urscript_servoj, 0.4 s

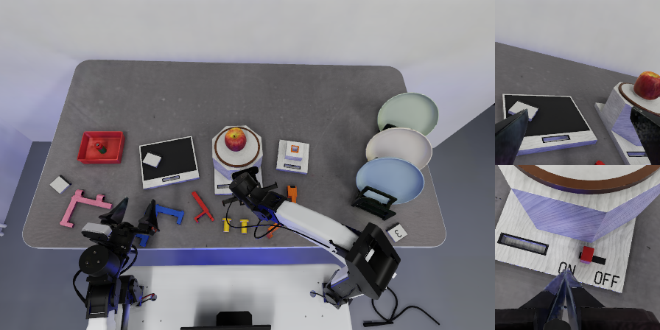R joints 50 95 60 -22 18 25, 308 -33 74, 55 18 -82, 30 -95 0, 0. L joints 3 2 7 -10 16 -18, 229 258 182, 97 -23 -11, -18 -93 33, 86. Camera -1 -6 942, 41 -4 -91, -2 -100 3
servoj([0.8648, 1.6635, 1.0440, -0.3924, 0.3153, 0.4377]) # right
rq_move(255) # right
servoj([0.0442, 0.0276, 0.1291, -0.1809, 0.2746, -0.3179]) # left
rq_move(0) # left

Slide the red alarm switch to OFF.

servoj([0.8154, 1.8150, 1.0613, -0.2467, 0.2945, 0.3986]) # right
